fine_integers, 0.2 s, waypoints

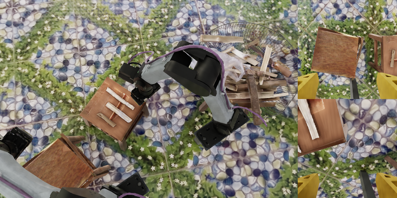R 290 -73 371, 4 -1 -100, 16 -99 2, 62. L 301 392 616, 28 10 -96, 35 -94 1, 64. Camera 25 86 1348, 24 -16 -96, -55 -83 0
29008,-7332,37138,31170,2525,575,6205,30143,39173,61637,-30118,-5462,-4540,6418

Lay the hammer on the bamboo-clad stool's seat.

30365,-12906,43048,32105,863,3946,6220,30147,39170,61636,-30138,-5452,-4522,6394
